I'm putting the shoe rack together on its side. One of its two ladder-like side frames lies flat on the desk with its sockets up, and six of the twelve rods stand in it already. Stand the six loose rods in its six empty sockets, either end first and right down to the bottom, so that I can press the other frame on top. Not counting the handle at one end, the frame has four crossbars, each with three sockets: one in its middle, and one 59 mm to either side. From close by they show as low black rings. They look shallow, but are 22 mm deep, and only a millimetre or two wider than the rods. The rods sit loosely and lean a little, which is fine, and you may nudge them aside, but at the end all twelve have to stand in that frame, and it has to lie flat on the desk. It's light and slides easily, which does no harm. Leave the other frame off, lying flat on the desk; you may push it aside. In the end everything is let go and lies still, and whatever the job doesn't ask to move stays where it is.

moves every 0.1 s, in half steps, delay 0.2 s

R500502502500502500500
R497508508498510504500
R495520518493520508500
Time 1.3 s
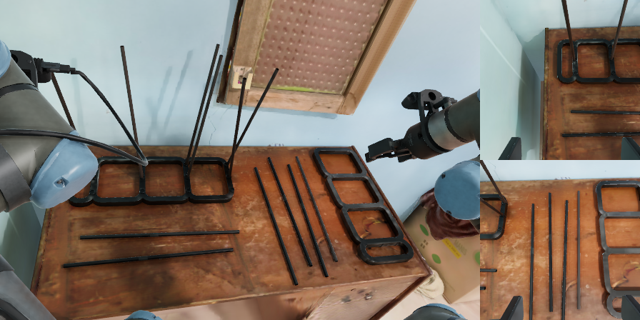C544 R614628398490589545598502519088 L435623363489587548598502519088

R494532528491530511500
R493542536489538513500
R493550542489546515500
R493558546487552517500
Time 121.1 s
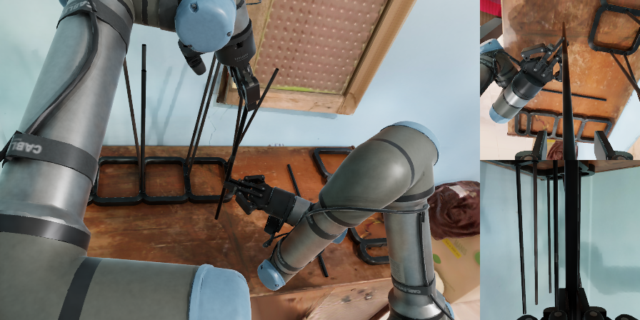C544 R528672405405500532468500405011 L529608404539591515465499594046

hold
hold
L500498500502500500460
L500500500502500500460
L500500500502500500460
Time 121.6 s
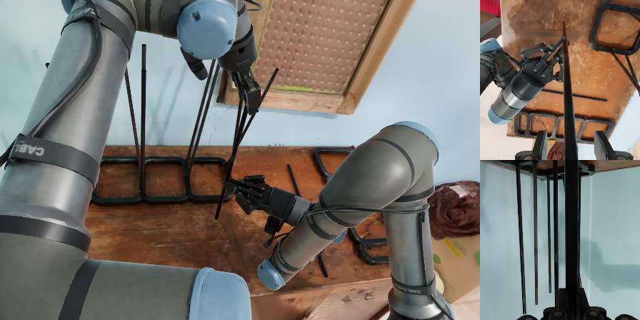C544 R528672405405500532468500405011 L529608404539591516465499593045

L500502498500500500470
L500500500500500500485
L500500500500500500488
L500500500500500500488
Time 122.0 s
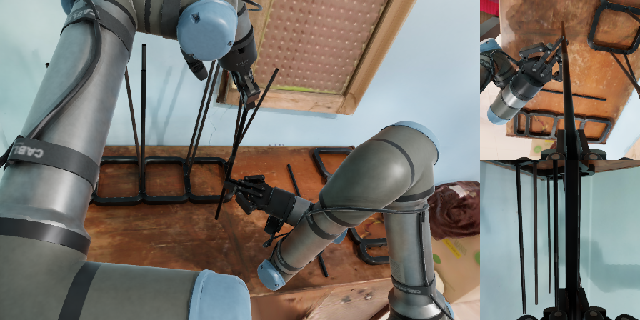C544 R528672405405500532468500405011 L529608404539591516465498593012

L500500500500500500488
R502500500500500500540
R502500500500500500540
R500500500500500500540
R500500500500502500540
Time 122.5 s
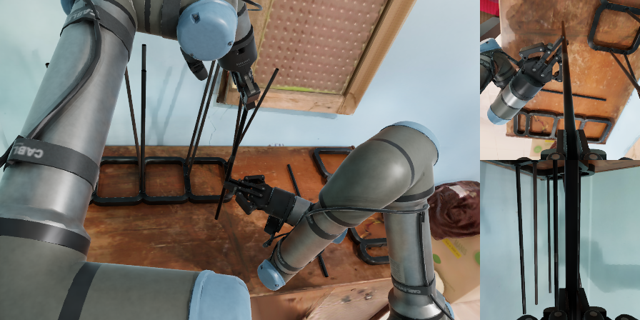C544 R528672404405500532468500405023 L529608404539591516465498593012

R500500500500502500531
R500500500500500500518
R500498500500500500506
hold
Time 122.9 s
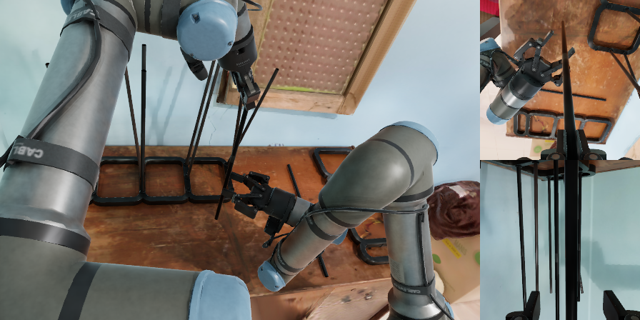C544 R528672404406500533467500406067 L529608404539591516465498593012

hold
hold
hold
L488502521
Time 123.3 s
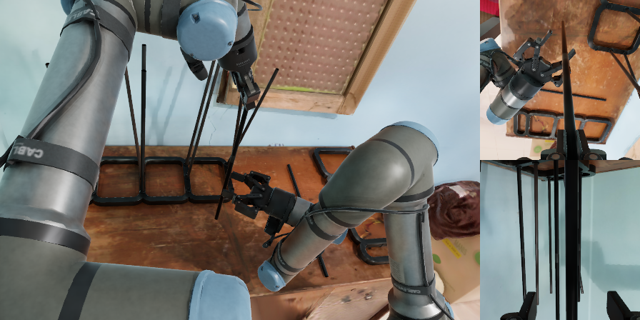C544 R528672405406500533467500406066 L529608404539591516465498593012

L457506571498502500490
L414514632498504500490
L381526668498506498490
L376534657
L406528609
